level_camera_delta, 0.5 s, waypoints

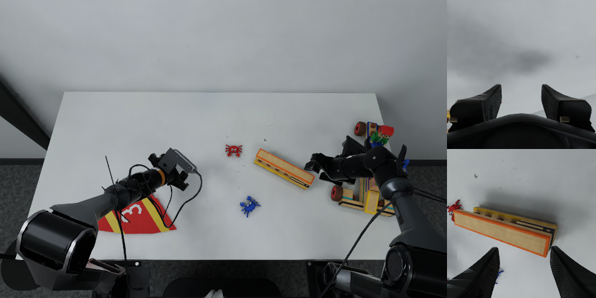R 282 769 291, -36 90 26, 84 43 -33, 52. L -129 830 330, 34 75 56, -75 -14 65, 52. Camera 884, 1 91 42, 100 -1 0

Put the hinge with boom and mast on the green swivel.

R505500492529434484501 L500500500500500500500
